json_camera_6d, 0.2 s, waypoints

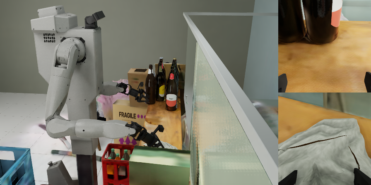R 132 316 1592, 76 54 37, 20 34 -92, 61. L 67 47 2150, 92 39 6, -8 34 -94, 89. Camera 867, 0 -94 -34
{"right": {"position": [0.132, 0.316, 1.592], "rotation": [0.616, -0.773, -0.151, 0.202, 0.340, -0.919], "gripper": 0.061}, "left": {"position": [0.067, 0.047, 2.150], "rotation": [0.380, -0.858, -0.344, -0.084, 0.338, -0.937], "gripper": 0.089}}

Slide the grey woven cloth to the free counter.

{"right": {"position": [0.109, 0.287, 1.577], "rotation": [0.585, -0.793, -0.172, 0.199, 0.345, -0.917], "gripper": 0.076}, "left": {"position": [0.067, 0.047, 2.150], "rotation": [0.380, -0.858, -0.344, -0.084, 0.338, -0.937], "gripper": 0.089}}
